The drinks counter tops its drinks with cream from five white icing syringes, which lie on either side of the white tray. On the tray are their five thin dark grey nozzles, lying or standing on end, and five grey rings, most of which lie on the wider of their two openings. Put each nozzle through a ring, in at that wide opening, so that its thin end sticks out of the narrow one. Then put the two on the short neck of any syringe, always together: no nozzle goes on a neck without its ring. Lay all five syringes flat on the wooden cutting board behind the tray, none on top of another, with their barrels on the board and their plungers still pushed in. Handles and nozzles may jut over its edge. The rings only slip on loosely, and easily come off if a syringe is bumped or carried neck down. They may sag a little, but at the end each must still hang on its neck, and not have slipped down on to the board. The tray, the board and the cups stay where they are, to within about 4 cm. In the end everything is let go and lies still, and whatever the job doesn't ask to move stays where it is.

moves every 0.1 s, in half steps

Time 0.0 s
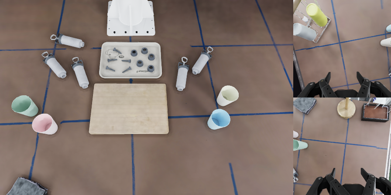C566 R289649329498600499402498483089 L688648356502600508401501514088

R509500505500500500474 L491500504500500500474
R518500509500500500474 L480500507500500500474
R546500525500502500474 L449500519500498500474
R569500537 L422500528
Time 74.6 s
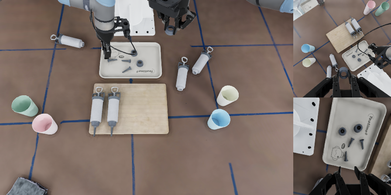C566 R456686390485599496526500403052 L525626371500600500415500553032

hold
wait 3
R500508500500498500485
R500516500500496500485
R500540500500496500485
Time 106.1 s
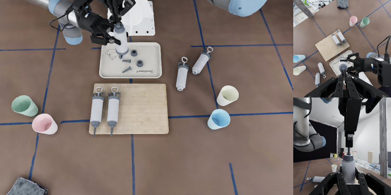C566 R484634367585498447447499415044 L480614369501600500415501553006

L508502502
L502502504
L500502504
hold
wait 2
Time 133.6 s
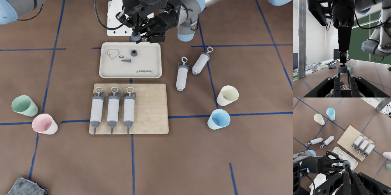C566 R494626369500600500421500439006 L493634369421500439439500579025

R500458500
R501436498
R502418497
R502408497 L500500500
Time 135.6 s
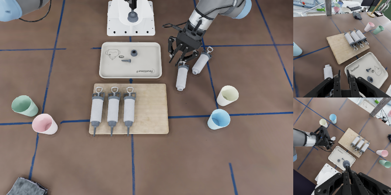C566 R492604372500600500421500439006 L535667364470592475411482541025

L610580480570454434500
L589584483555462444500
L559574491536474463500
L536564494522484476500
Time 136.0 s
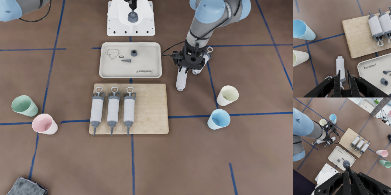C566 R492604372500600500421500439006 L546677362496600496403497523025

L520544498513490487500
L512528500506494494500
L506514501
L503508502
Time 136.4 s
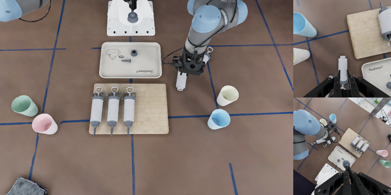C566 R492604372500600500421500439006 L548681361500600500402500520025

hold
hold
hold
hold
L501500503501500498538
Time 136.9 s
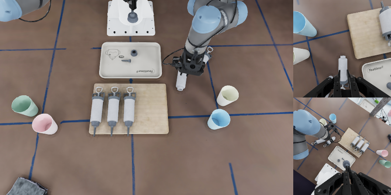C566 R492604372500600500421500439006 L548681362500600500402500520025

L500498500501502498538
L500508500501500498538
L498518499500500500537
L498546499500500500522
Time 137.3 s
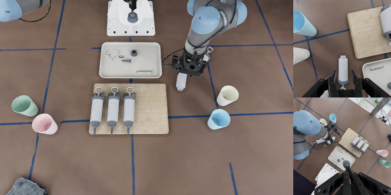C566 R492604372500600500421500439006 L549682362501600500402501520059

L498572499500500500507
L499590497
L499602497
L499590497
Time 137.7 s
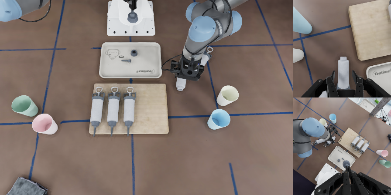C566 R492604372500600500421500439006 L549692362501600501402501520063

L498576499
L498550499
L498530499
L498516499
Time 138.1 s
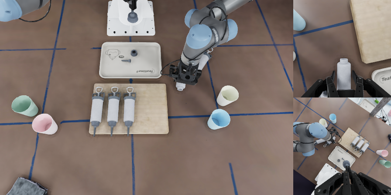C566 R492604372500600500421500439006 L549700362501600501402501520063

L498508499
hold
hold
hold
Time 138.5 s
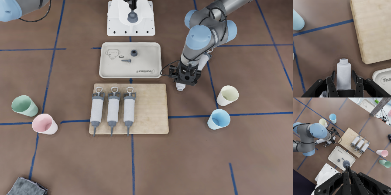C566 R492604372500600500421500439006 L549700362501600500402501520063

hold
hold
R500504500 L501496498500500500460
R500510500 L501496498500500500460
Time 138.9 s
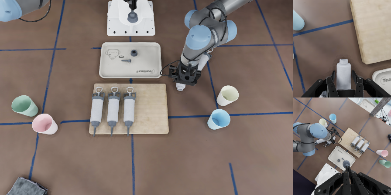C566 R492604372500600500421500439006 L549700362501600500402501520063

R500510500 L500498500500500500460
R498510499
R498508499 L500498500500500500460
R498506499 L500496500500500500460
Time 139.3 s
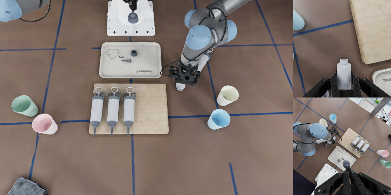C566 R492605372500600500421500439006 L549700362501600500402501520044

R498504499 L501488498500500500460
R498504499 L501480498500500500460
R498504499 L501452498
L503428499
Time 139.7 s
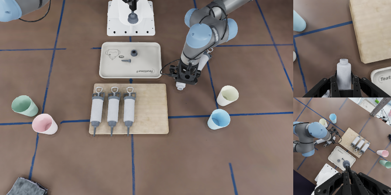C566 R492605372500600500421500439006 L548697362501600500402501520044

L496390500497502505490
L490360501493504508490
L465348504482512522490
L445344507469520535490
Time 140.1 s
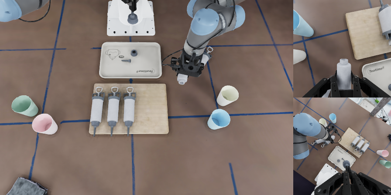C566 R492605372500600500421500439006 L546682362497600497402497522044

L413356509451530550490
L386366511436540564490
L367378516423544570490
L356382519414546577490
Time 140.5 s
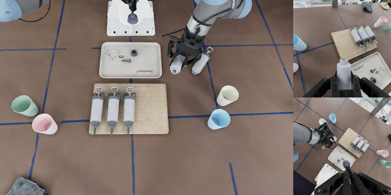C566 R492605372500600500421500439006 L534667362471593476410482539044

L351382518406544574490
L350382520402542574490
L354382522397536571490
L358384522393530569490
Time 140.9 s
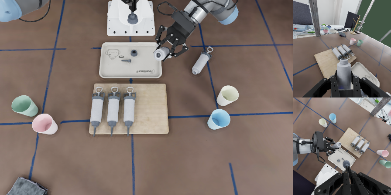C566 R492605372500600500421500439006 L515652364439563452427478564044

L367392523397522562490
L377398522402516558490
L397414520415510549490
L413428518426506542490
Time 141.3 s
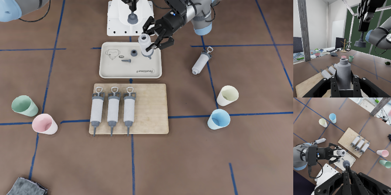C566 R492605372500600500421500439006 L499640366423523440437491577044

L436448513444502532490
L452462511458502524490
L470478508475500515490
L483488506486500508490
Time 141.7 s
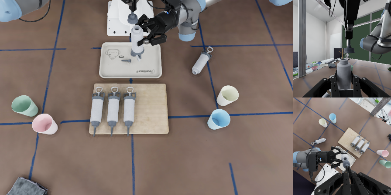C566 R492605372500600500421500439006 L492634367421502438438499579044

L491496504492500505490
L496500502
hold
hold
